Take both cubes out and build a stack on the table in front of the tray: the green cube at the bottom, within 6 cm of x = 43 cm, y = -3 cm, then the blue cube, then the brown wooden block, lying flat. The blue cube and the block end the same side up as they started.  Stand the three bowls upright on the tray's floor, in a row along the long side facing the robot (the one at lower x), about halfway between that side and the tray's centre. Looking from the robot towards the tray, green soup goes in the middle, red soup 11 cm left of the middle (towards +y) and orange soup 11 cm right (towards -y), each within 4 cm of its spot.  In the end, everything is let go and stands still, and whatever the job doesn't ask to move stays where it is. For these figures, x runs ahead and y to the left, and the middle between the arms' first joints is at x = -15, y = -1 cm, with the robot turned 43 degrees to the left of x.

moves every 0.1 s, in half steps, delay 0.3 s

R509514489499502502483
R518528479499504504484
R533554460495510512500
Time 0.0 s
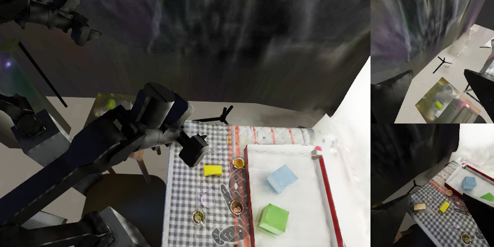C558 R504631329560563549564499424086 L425630423560563549562501422087

R544572448491514516500
R551588436488522524500
R554592433487526528500
R555594431487530531500
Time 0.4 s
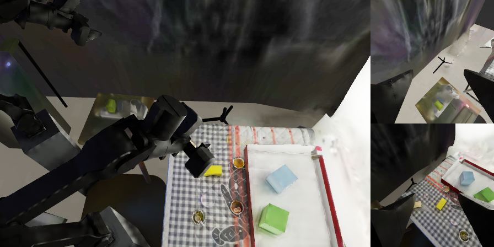C558 R511640321559569543559501419071 L425630423560563549562501422086

R554594430487532534500
R556590430486532532500
R556590430486530532500
R551586439489524525500
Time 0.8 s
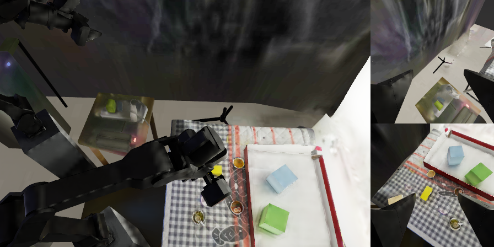C558 R521659308549583526541503409071 L425630423560563549562501422086

R548582446492518519500
R537564466494512510500
R525546482498506506500
R511520493
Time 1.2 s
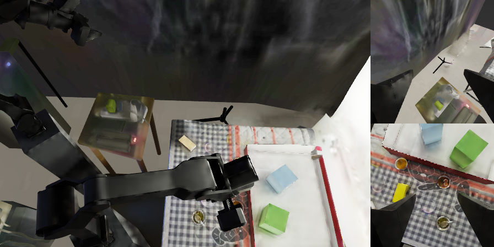C558 R531675296537592511525502403071 L425630423560563549562501422086

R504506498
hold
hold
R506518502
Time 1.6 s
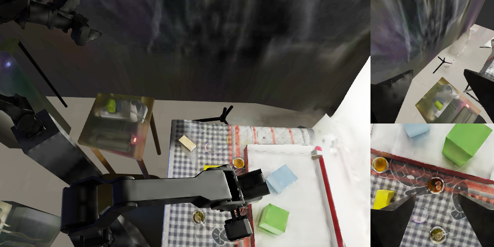C558 R535683292533594508521501402071 L425630423560563549562501422086

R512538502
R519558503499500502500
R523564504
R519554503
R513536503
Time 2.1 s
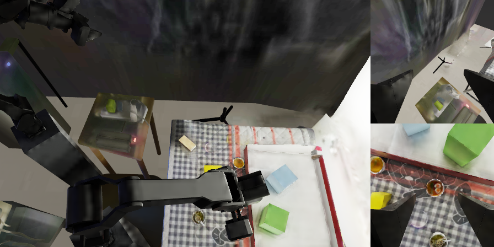C558 R537688292533594508521501402071 L425630423560563549562501422086

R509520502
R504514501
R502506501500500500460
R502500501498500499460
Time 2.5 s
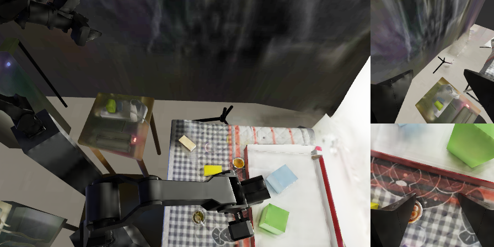C558 R540697293533594508521501402071 L425630423560563549562501422086

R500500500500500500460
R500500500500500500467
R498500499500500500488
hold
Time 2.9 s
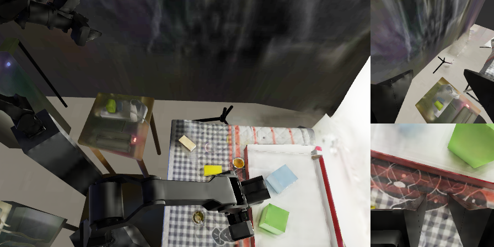C558 R540699293533594507521500402022 L425630423560563549562501422086

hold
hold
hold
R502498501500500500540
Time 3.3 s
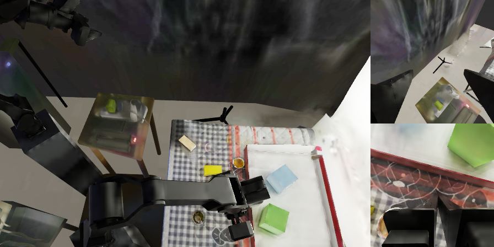C558 R540699293533594507521500402000 L425630423560563549562501422086

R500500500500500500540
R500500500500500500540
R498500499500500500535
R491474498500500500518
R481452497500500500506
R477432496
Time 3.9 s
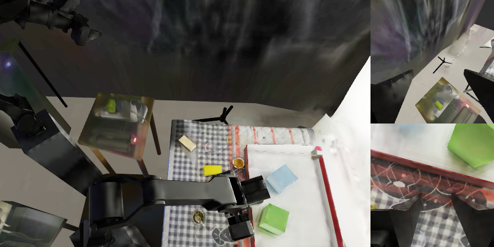C558 R540699293533594507521500402059 L425630423560563549562501422086

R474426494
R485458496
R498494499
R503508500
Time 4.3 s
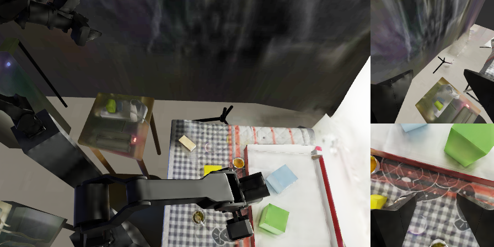C558 R537689292533594507521500402066 L425630423560563549562501422086

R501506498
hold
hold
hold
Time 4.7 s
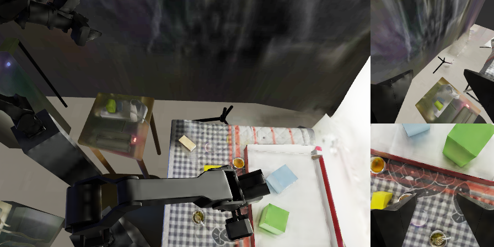C558 R536685292533594507521500402066 L425630423560563549562501422086

hold
R490500518503524521500
R482502537508546540500
R476500548511568559500
R476500545512576567500
R477498543510568560500
R478500544509558552500
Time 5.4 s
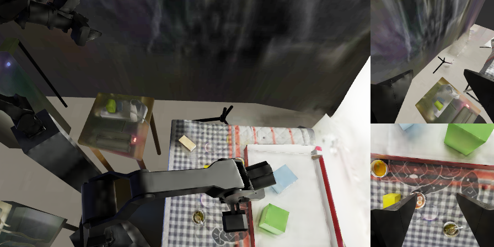C558 R534686297516599505499505400066 L425630423560563549562501422086

R490500528505532528500
R494498510502510510500
hold
hold
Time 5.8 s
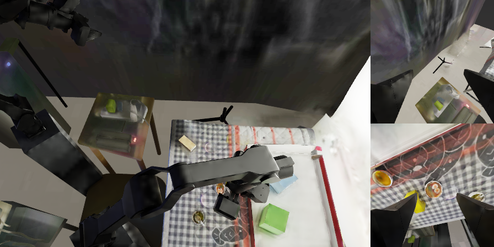C558 R530686305481598511455501411066 L425630423560563549562501422086

hold
hold
R499518502
R496534505
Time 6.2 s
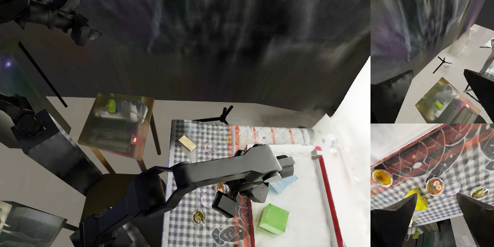C558 R530686306479597511453500412066 L425630423560563549562501422086

R492548506498500499500
R491550508
R493540505
R495526503
R497516500
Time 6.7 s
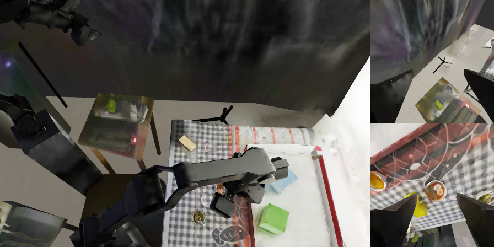C558 R528694307480597511453500412066 L425630423560563549562501422086

R499512502
R500506503500500500460
R500502500500500500460
R500500500500500500460
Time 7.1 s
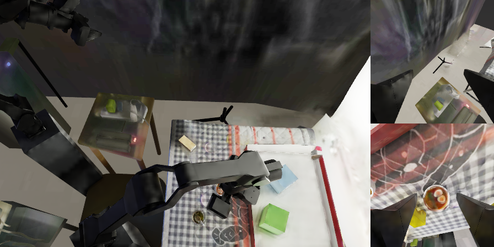C558 R527698307480597511453501412066 L425630423560563549562501422086

R500502500499500502463
R500502500499500502463
R499500502500500500463
hold
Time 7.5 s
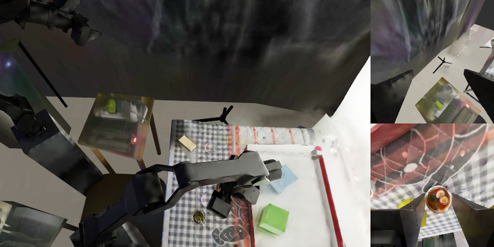C558 R527698307480597511453501412037 L425630423560563549562501422086

hold
hold
hold
R500476500
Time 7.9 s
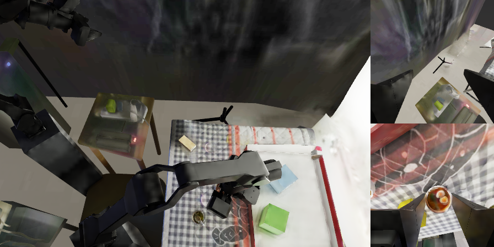C558 R527698307480597511453500412037 L425630423560563549562501422086

R500454500
R510426506498494490490
R521410512495488481490
R557412532490478463490
R588422551487472450490
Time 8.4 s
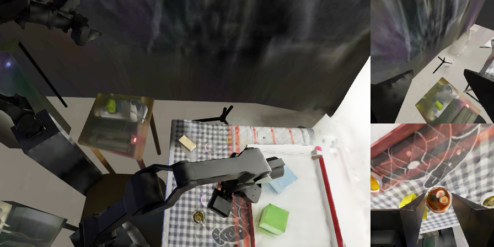C558 R528693307480598511454500411037 L425630423560563549562501422086

R612454563485466440490
R618480565483464439490
R605528552482466443490
R589558541486470449490
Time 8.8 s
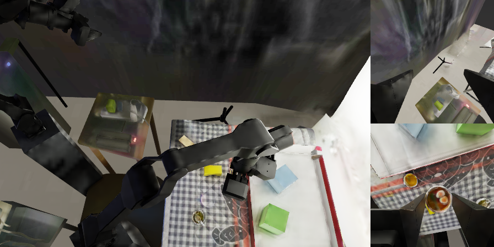C558 R541677315507600503469505405037 L425630423560563549562501422086

R559582523490478463490
R538586511493484474490
R519566503496492486490
R510544501500498494490
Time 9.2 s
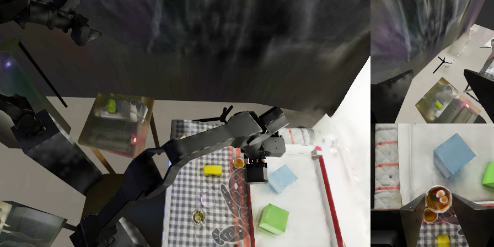C558 R561686326545589499496501400037 L425630423560563549562501422086

R504524501
R503518500
R502508501
hold
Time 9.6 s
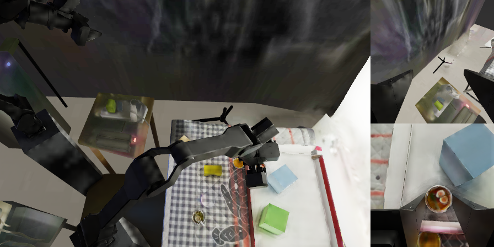C558 R563697326551586500499500400037 L425630423560563549562501422086

hold
hold
R500502500500500500529
R498502499500500500529
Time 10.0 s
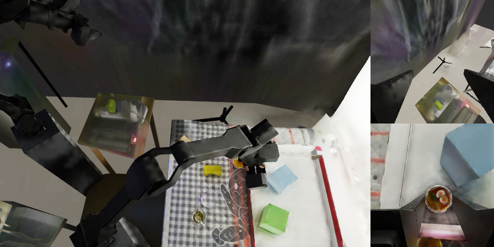C558 R564698326551586500499500400037 L425630423560563549562501422086

R498502499500500500528
R500498500500500500508
R491476498
R484458494
R479440459500512500519
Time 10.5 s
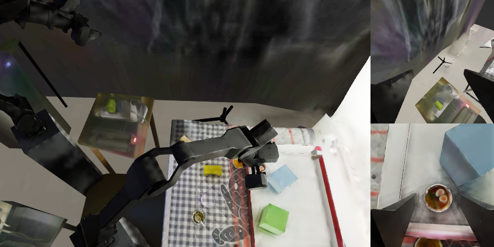C558 R563698326551586500499500400067 L425630423560563549562501422086

R477432428498522499519
R478434393500536497508
R478438377500546497500
R479456373500546497500
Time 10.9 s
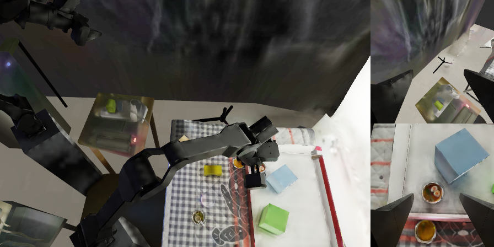C558 R560687319551586496492500400088 L425630423560563549562501422086

R482470375500540497500
R495494410498524499500
R508510441500514500500
R506510477
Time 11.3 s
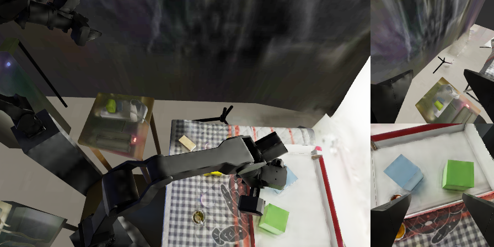C558 R557678295549585481463500407086 L425630423560563549562501422086

R501504493
hold
hold
hold
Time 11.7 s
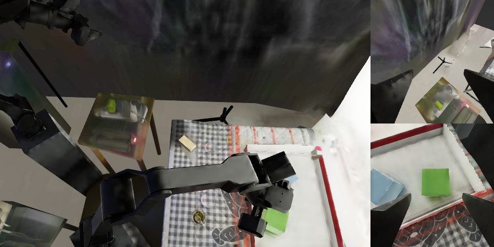C558 R558679287548585477457500410086 L425630423560563549562501422086

hold
R511516493
R522536487
R531554482
R537562481498500499500
R530550486
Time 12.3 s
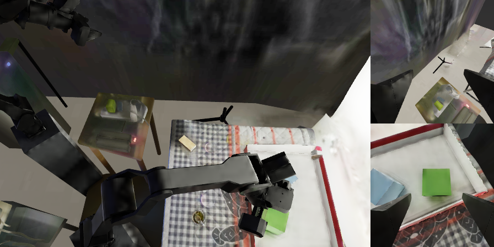C558 R559682286548585478457501410086 L425630423560563549562501422086

R521534491
R512518495
R510512498
R504506498500500500460
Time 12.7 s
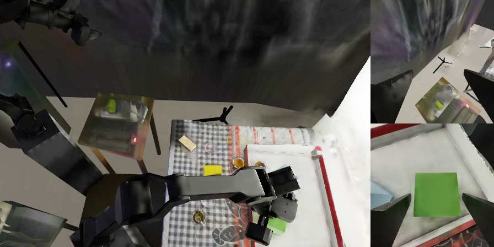C558 R565692283548585477457500410086 L425630423560563549562501422086

R503502500500500500460
R502500501500500500460
R500500500500500500460
R499502502500500500460
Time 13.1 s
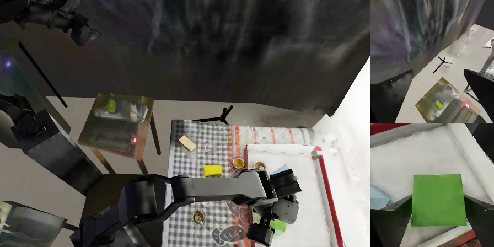C558 R566693282548585477457500410061 L425630423560563549562501422086

R500500500500500500460
R500500500500500500460
hold
hold
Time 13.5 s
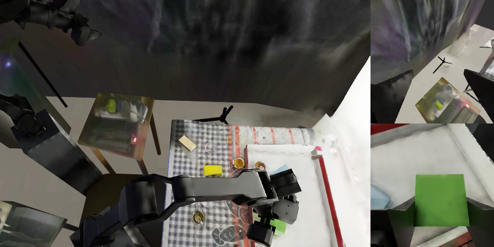C558 R566693282548585477457500410050 L425630423560563549562501422086

R500476500
R498454499
R489426504500492500490
R478414510500482500490
R442424529500464500490
R410438542498452499490
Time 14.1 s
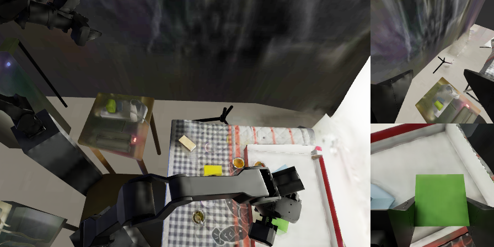C558 R566687282548585477457500410050 L425630423560563549562501422086

R388476552497442500490
R383502556500438500490
R406538549500446500490
R435560540500456500490
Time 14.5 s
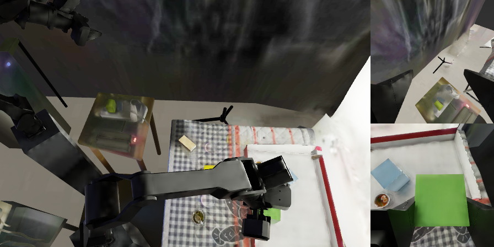C558 R553673288553584490482500402050 L425630423560563549562501422086

R473578527500468500490
R497582519498474499490
R509566511500486500490
R509546505
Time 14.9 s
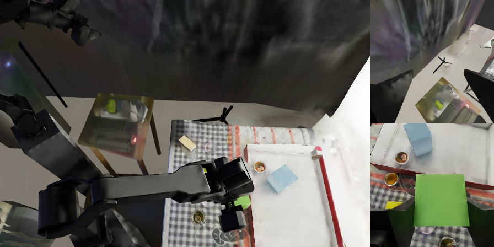C558 R536681297553585509517500401050 L425630423560563549562501422086

R507526504
R505518504
R502508501
hold
